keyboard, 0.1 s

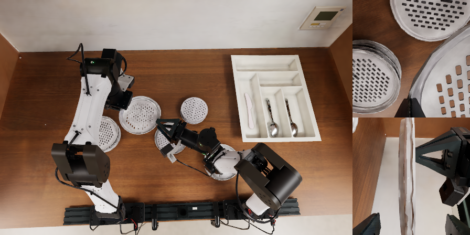R -44 742 258, -89 1 45, 0 -100 1, 50. L -188 737 321, 1 100 -1, 96 -1 -28, 2. Camera 931, 2 93 36, 100 -2 0

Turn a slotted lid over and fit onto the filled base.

R> a2 w1 L> x2
